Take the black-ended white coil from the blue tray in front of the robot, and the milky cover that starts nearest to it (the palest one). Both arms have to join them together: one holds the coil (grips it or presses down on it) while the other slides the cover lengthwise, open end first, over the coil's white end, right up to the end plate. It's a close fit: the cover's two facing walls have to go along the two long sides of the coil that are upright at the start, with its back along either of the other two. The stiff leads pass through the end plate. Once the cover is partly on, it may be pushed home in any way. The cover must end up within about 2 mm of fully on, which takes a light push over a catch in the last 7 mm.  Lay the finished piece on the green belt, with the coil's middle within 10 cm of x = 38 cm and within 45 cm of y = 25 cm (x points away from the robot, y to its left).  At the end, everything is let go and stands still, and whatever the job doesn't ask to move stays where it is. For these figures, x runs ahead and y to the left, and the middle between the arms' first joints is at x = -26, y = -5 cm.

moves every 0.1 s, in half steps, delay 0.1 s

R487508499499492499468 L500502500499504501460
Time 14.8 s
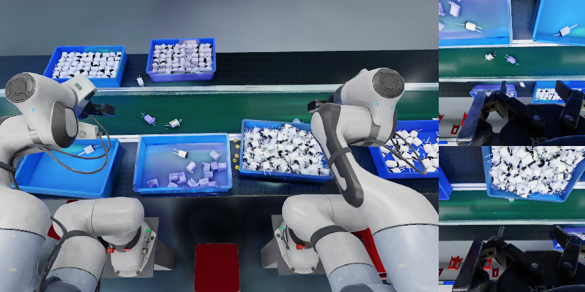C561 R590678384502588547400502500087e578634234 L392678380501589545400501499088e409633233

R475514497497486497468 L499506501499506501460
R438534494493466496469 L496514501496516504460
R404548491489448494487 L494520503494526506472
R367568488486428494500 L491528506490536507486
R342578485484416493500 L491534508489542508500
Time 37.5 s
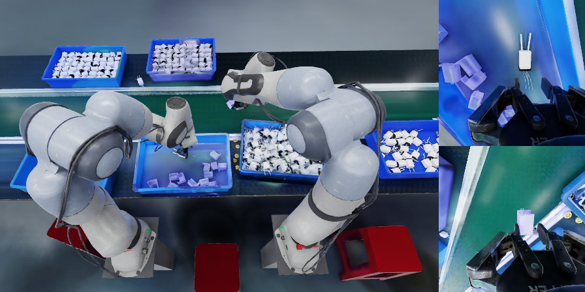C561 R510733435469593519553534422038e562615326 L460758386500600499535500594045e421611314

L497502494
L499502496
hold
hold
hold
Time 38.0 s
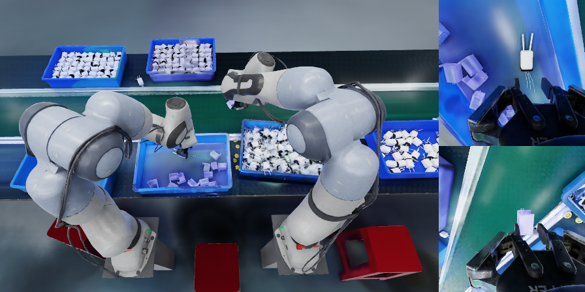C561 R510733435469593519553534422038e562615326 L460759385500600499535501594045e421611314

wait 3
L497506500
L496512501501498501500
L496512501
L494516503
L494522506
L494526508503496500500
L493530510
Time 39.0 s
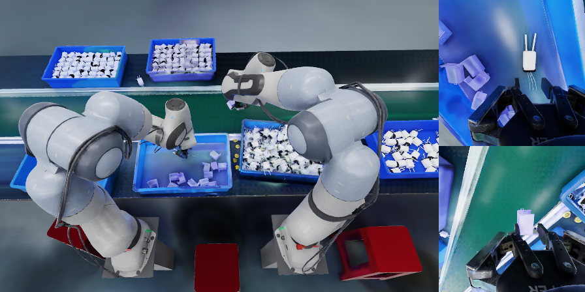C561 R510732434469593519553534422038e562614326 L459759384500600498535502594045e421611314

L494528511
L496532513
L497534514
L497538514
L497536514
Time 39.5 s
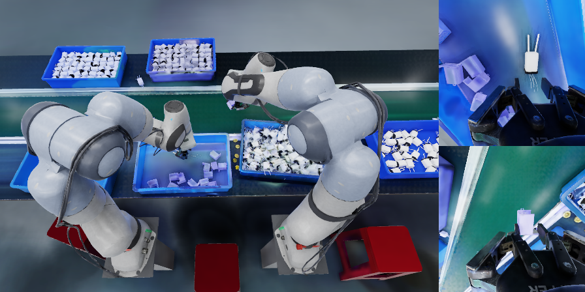C561 R510732434469593519553534422038e562614326 L458761384501600499533501594045e422611314

L500536514
L501536513
L501538513
L500536514
L500536514
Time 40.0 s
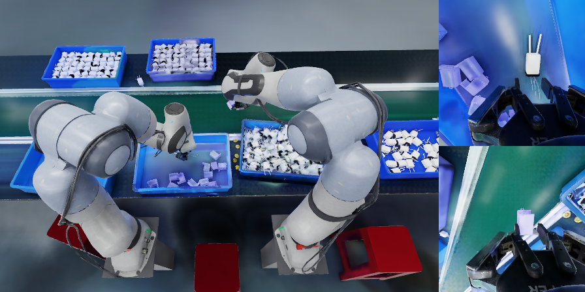C561 R510732434469593519553534422038e562614326 L458765384501600499533501594045e424612316

L499538516
L500536517
L500532517
L500528517
L501522518
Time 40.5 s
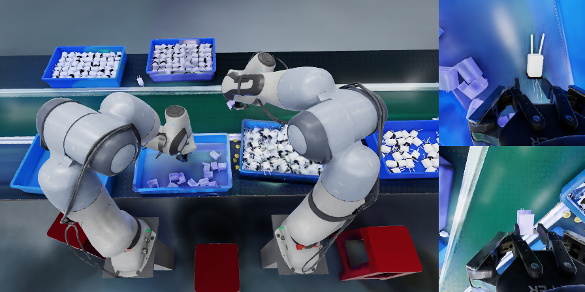C561 R510732434469593519553534422038e562614326 L458767383500600499533501594045e426613318

L501520518
L501518518
L501518518
L500518517
L501514513
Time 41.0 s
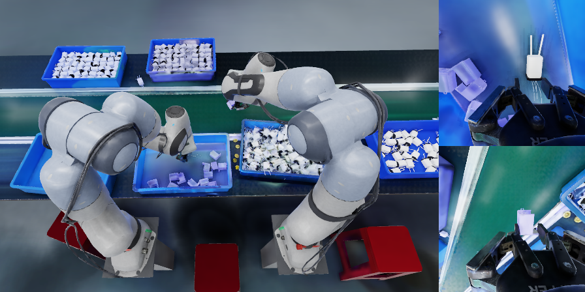C561 R510732434469593519553534422038e562614326 L458769384500600499533500594045e427614319

L503510508
L503504503
L501498501
L501494499
L500494497
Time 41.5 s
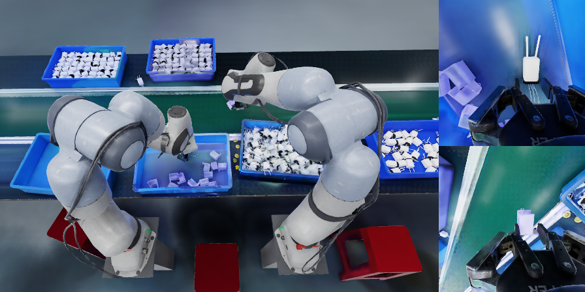C561 R510732434469593519553534422038e562614326 L458771386499600499534501594045e430616322

L499494496
L499494496
L499494496
L499494496
L499494496
L499494496
L499494496
L499496496
L497498494
L497498494
L496500496
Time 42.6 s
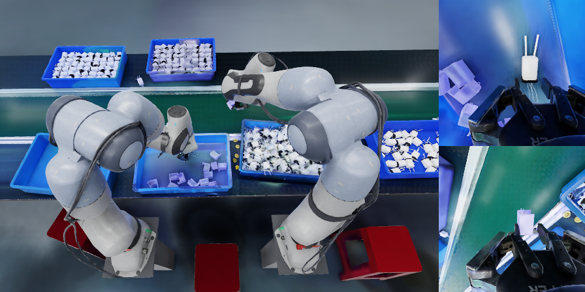C561 R510732434469593519553534422038e562614326 L459770386500600500534500594045e429615321

L497500497
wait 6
L501502501
L501504501
L501504501
L501504501
L501504501
L501504501
L501504501
L501504501
L501504501
L501504501
L501504501
L501504501
L501504501
L501504501
L501504501
L501504501
L503504503
L503502503
L504500504
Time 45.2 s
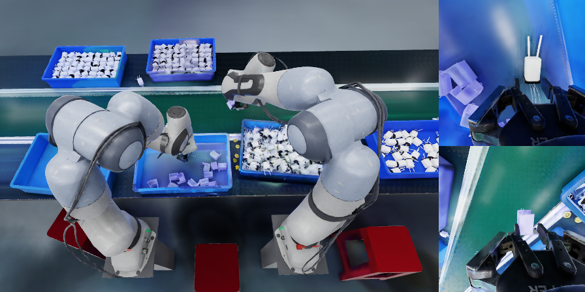C561 R510732434469593519553534422038e562614326 L458771385500600499534501594045e429615321

L503500506
L501500504
hold
hold
hold
hold
L500500500
L501500501
L503500500
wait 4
L500500500501500499460
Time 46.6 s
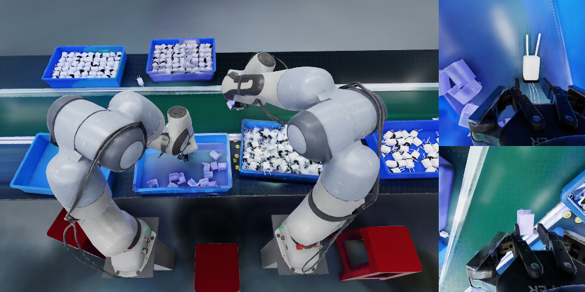C561 R510733434469593519553534422038e562614326 L459771386500600499534501594045e429616321

L500500500501500499460
L500500500501500501460
L499500499501500501470
L499500499501500501477
L499500499501500501477
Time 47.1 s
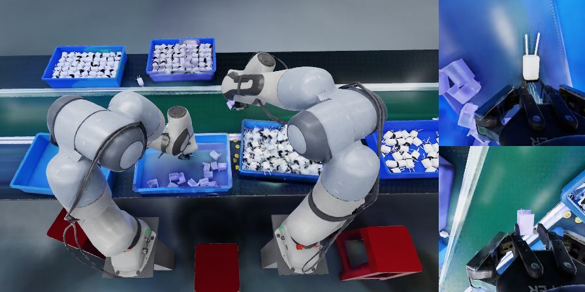C561 R510733434469593519553534422038e562614326 L459771386500600500533500594023e429615321

L499500499500500500477
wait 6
L497490497
L497478497
L499450499
L497420500
L491388514500488500490
L486364528499478499490
L470358561500462497490
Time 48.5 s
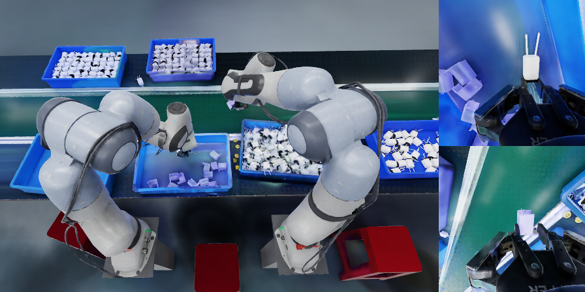C561 R510733434469593519553534422038e562614326 L458764388499600500533500595023e425613318

L454364588500448497490
L444384614494436497490
L440404633490430499490
L459434640477426491490
L481460646466424486490
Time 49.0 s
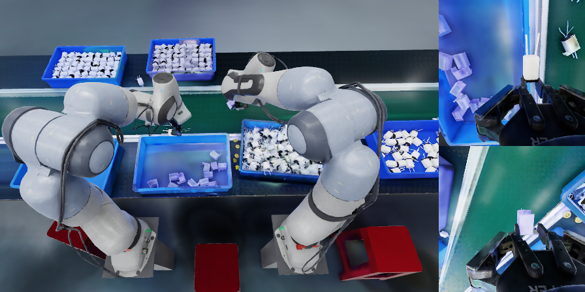C561 R510733434469593519553534422038e562614326 L450744403501600500504500600023e415610313

R483502497504498501490 L505494650453424479490
R469506494508496503490 L521520657445426476490
R428512484517492509490 L535536660439428473490
R395522474524490513490 L541542660438430472490
R360532461532486516490 L550546644438430474490
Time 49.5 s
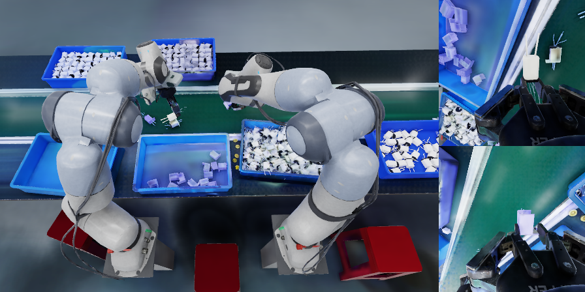C561 R504732434466591522553538425038e561615326 L448740428524594476456533583023e424623336

R343538453538484516490 L558546629438430480490
R336540451540484514490 L562540599442436487490
R339540454540484514490 L565534577448444493490
R342538468538486516490e555612685 L555518552459460496490
R339532485537488520490e557642705 L545504537472472497490
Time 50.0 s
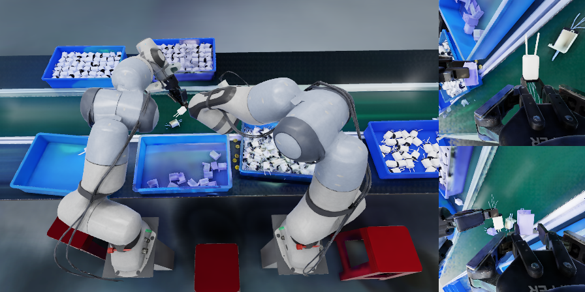C561 R476738424455581536556558440038e553619330 L454750445546580461433559545023e424648361

R332524504535490524490e531648690 L531488526483484497490
R318514512534492528490e494650656 L521476516490490496490
R346514526521500527490 L516470510493494496490
R397524538508504517490 L513470507494496494490
R448512552504504510490 L511474506496498493490
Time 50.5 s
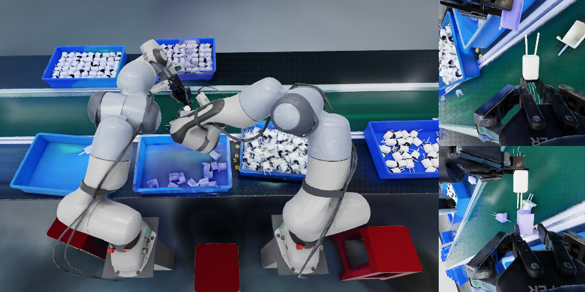C561 R449747421445570546556571458038e553639355 L459754449549577458428562531023e423658366

R481492561506504506490e479512499 L511476506496498493490
R500480554507502504490e492490489 L508482506496498496490
R508480540 L507490504
R508478517 L506498503
R504472504 L504502501
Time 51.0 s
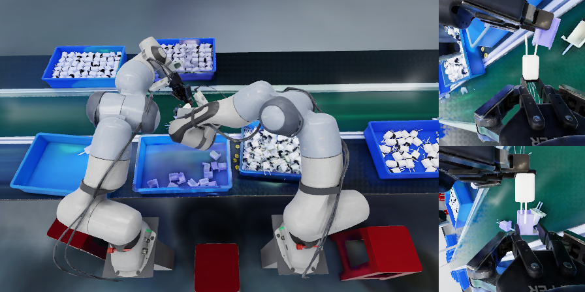C561 R445752430444568548553574458038e548646358 L460750450551575457429565528023e422658367

R499468499
R497468497e500470480
R499468496e500470480
R500470494
R504474490
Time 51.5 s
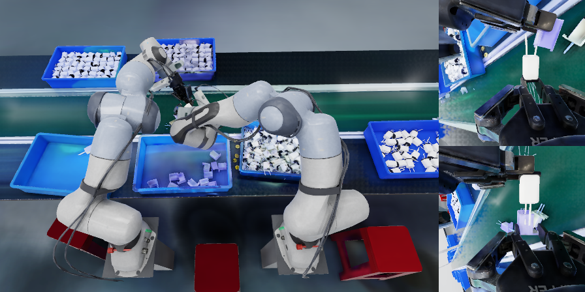C561 R445751431444567549553574459038e548646358 L460751450551574457429565528023e422659367

R506482489
R507492490
R509502494
R504506499
R501508501
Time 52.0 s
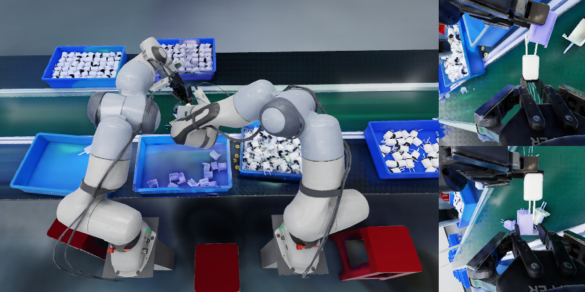C561 R445747430444567549552575459038e548642356 L460751450551574457429565528023e422659367

R497504503
R496502504
R496502504
R496502504
R496502504
R496502504
R496502504
R496502504
R496502504
R496502504
R497502503
R496502501
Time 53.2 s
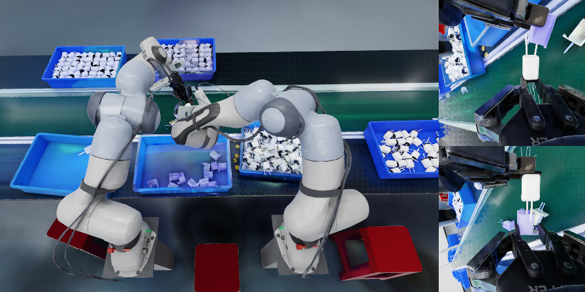C561 R446747430444567549553574459038e548642356 L460751450551574457429565528023e422659367

hold
hold
hold
hold
hold
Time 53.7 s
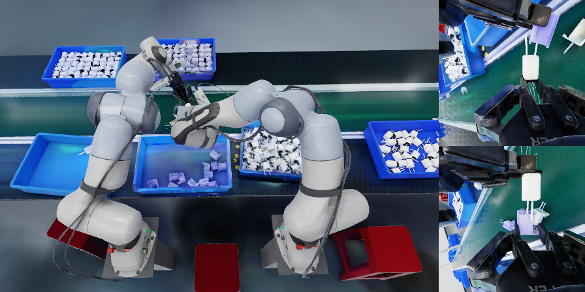C561 R445748430444567549552574458038e548643356 L460751450551574457429565528023e422659367

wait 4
R507492493
R513486487
R527468470
R544452453
R572438439 L500504500503500503490
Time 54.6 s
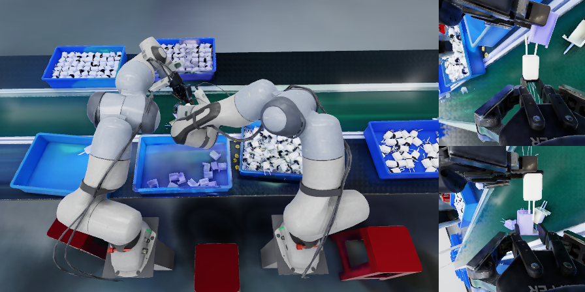C561 R445746430443566549551575458038e550642356 L460751450551574457429565528023e422658367

R596426432 L500506500504500504490
R632434440500498494490e591392427 L501514501513502513490
R657446448499500493490e603396423 L501522501521502521490
R666470460497502492490 L503532500532506535490
R659486464496502490490 L503536494538508544490
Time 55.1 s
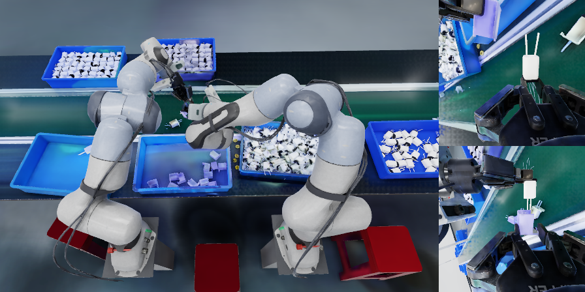C561 R456735424440563549550577461038e562632352 L460752451549577460427562529023e424657366

R616494469494502491490 L503538492542510551490
R581500473494502491490 L501536487544508552490
R545504475496502493490 L499538487542506551490
R523502477496502493490 L494538489541506550490
R516500479496502496490 L492538491534506543490
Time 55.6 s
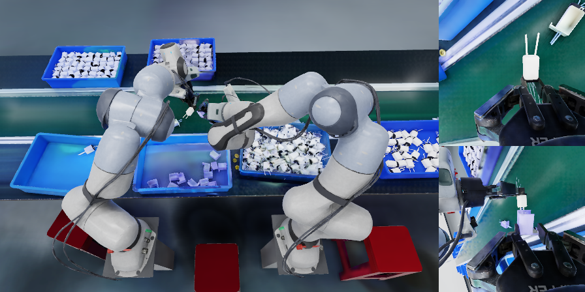C561 R476733422442565549551576460038e577626347 L462760451519597484414524545023e438645354

R514500483497504494490 L492538497530504535490
R517500486497504494490e485474467 L490534501520502523490
R518502487497504494490 L491532506513502516490
R518500490499502493490 L490528510507502510490
R516496496500502494490 L490526516506502509490
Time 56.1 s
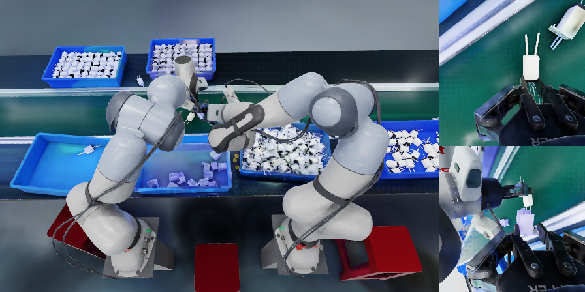C561 R476733420442566548551575458038e577625346 L462767449503600497412504548023e446643348

R508494500 L494526517504502507490
R501494501 L499526518506502506490
R496498501 L500526520506502506490
R494502500 L501522518504502504490
R496504501 L504518518504502504490
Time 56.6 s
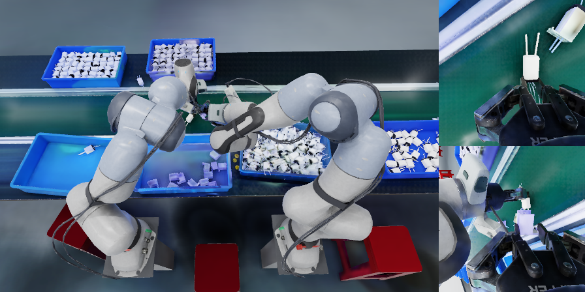C561 R478732419444567549553574458038e575622342 L460770448501600498412502548023e447644348

R497504503 L506514517
R497502503 L507512518504502504514
R496502501 L507512518503502503513
R496502501 L507512518503502503513
R496502501 L506512517503502503508
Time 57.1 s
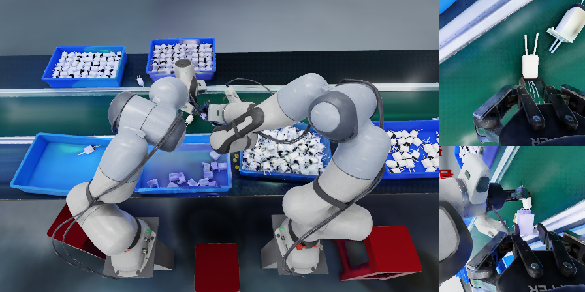C561 R479732419444567549553574458038e575622342 L460771449501600498412502548028e447644348

R496502501 L506510517
R496502501 L504506513
R496502501 L501502510
R496502501 L500500506
R497500503
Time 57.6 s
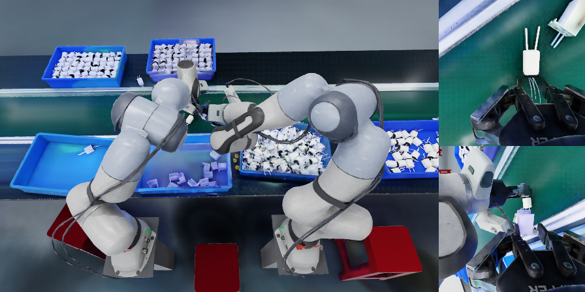C561 R478733419444567548553574458038e575622342 L461773451500600500413500549036e448646349

R496498504
R497496506 L499498496
R499496504 L500498494
R500496503 L500498494
L500498494
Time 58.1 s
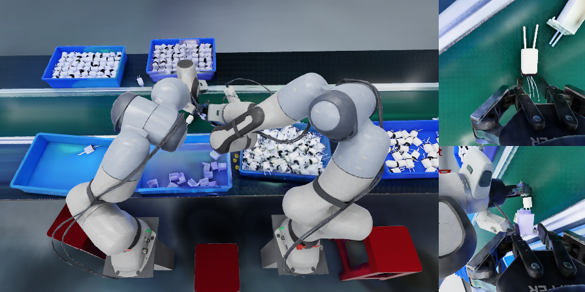C561 R478733420444567548552574458038e575623343 L461773451500600500413500549036e448647350

L500498494
L500496494
L500496494
L500496494
L500496497
L500496497
L500496497
L500496497
L500496497
hold
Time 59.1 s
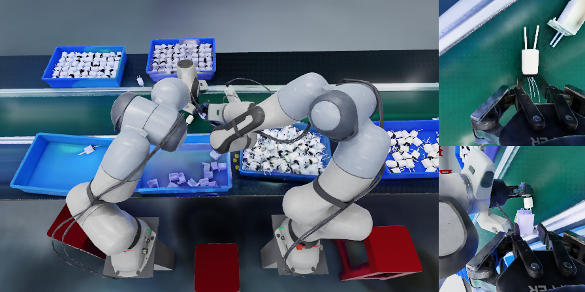C561 R478732420443567548552574458038e576623343 L461773451500600500413500549036e447646350

hold
hold
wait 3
L499502496
L497500494
L497500492
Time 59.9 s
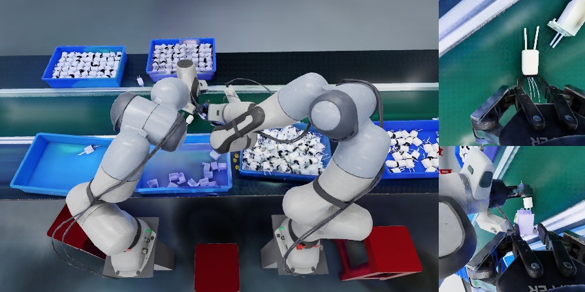C561 R478733420443567548552574458038e576623343 L461772450500600499413500549036e447646349

L494500489501498501500
L496500487
L496500487503496500500
L500500492
L501500496
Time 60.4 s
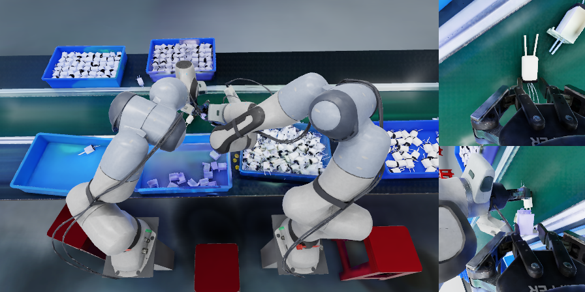C561 R478733420443567548552574458038e576623343 L460772448500600498412501548036e447645349

hold
L504500501
L504500504
L504500504
L506500503
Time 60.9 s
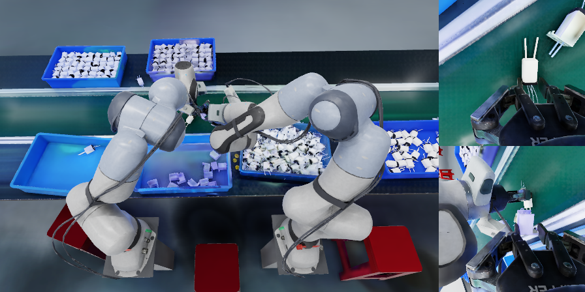C561 R478733420443567548552574458038e576623343 L459772448500600499412500547036e447644348

hold
hold
hold
hold
hold
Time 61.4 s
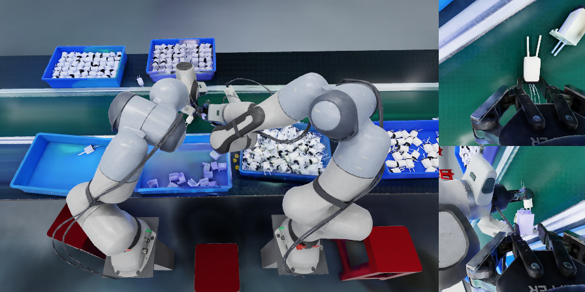C561 R478733420443567548552574458038e576623343 L460772448500600500412500547036e447644348

hold
hold
hold
hold
hold
hold
L500502500
L501502501
L500502503
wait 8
L501502504
L501502504
L501502504
L501502504
L501502504
L501502504
L501502504
L500502503
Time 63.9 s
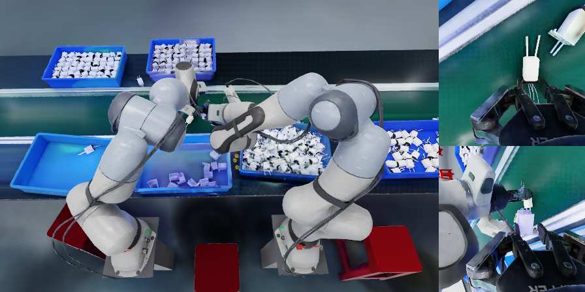C561 R478733420443567548552574458038e576623343 L460772448500600500411500546036e447644348

L499502504
hold
hold
hold
hold
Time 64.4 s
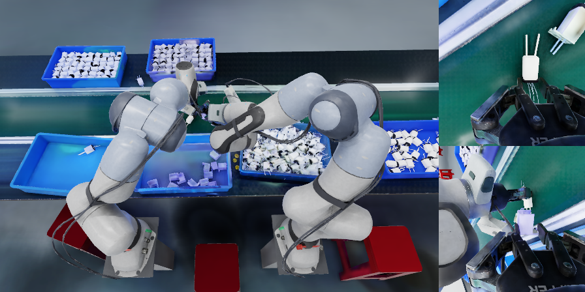C561 R478733420443567548552574458038e576623343 L460772448500600500412500547036e447644348

hold
L500500500500500500464
L500500500500500500464
L501500499500500500465
L501500499500500500477
